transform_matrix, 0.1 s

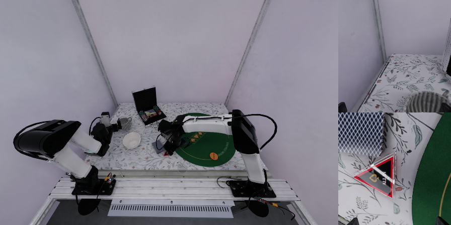R 185 -14 56, 5 8 -100, 67 -74 -3, 79. L 362 423 140, 97 24 -3, 24 -97 -9, 95. Camera -162 2 651, 77 2 -64, 1 -100 -1
right matrix: 0.737 0.675 0.046 0.185 0.670 -0.737 0.081 -0.014 0.089 -0.029 -0.996 0.056; gripper: 0.079
left matrix: 0.054 0.238 0.970 0.362 -0.081 -0.967 0.242 0.423 0.995 -0.092 -0.033 0.140; gripper: 0.095

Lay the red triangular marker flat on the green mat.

right matrix: 0.781 0.622 0.060 0.188 0.620 -0.783 0.044 0.023 0.075 0.003 -0.997 0.063; gripper: 0.080
left matrix: 0.054 0.238 0.970 0.362 -0.081 -0.967 0.242 0.423 0.995 -0.092 -0.032 0.140
